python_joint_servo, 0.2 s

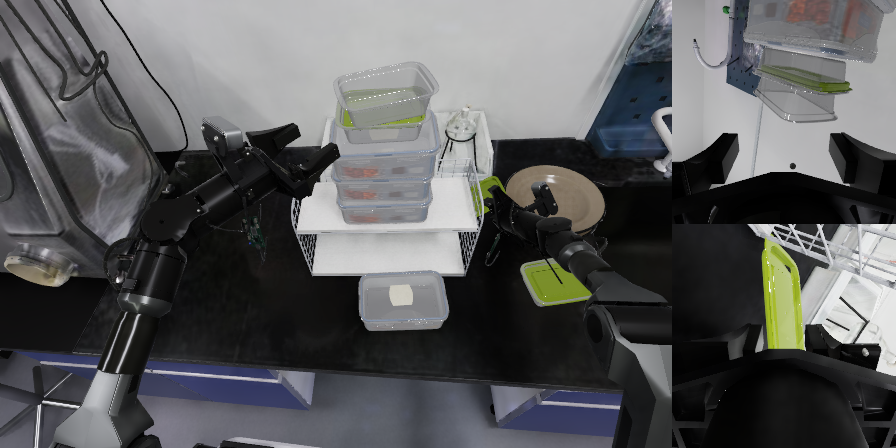R joints 2 129 -93 74 16 -14, 601 -225 88, 77 29 -57, 38 51 77, 37. L joints -5 81 -90 -73 41 59, 392 135 491, 73 -68 0, 67 72 -17, 85. Camera 3 5 813, 59 18 -79, 12 -98 -13
right.servo_j([0.030, 2.255, -1.616, 1.296, 0.286, -0.249])
right.gripper.move(0.037)
left.servo_j([-0.083, 1.413, -1.572, -1.281, 0.709, 1.023])
left.gripper.move(0.085)

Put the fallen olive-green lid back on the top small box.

right.servo_j([0.039, 2.291, -1.626, 1.285, 0.245, -0.233])
left.gripper.move(0.086)
